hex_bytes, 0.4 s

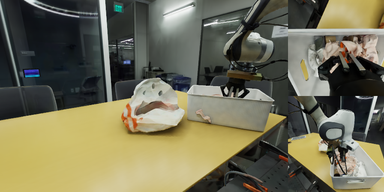R 463 233 726, -9 99 5, -90 -11 43, 19. Camera 341, 0 25 97, 100 1 0

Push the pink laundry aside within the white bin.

7AF88C3D7800800800FFD
